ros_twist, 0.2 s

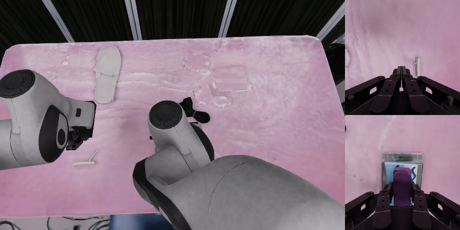R 388 9 85, -1 -3 -100, -100 -7 2, 29. L 410 284 161, -1 0 -100, -100 -4 1, 1. Camera 216 -15 858, 37 4 -93, 5 -100 -2

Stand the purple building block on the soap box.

right_twist: {linear: {x: 0.003, y: 0.000, z: -0.007}, angular: {x: 0.02, y: 0.02, z: -0.02}}
right_gripper: {position: 0.000}
left_twist: {linear: {x: 0.000, y: 0.000, z: 0.000}, angular: {x: 0.00, y: 0.00, z: 0.00}}
left_gripper: {position: 0.001}
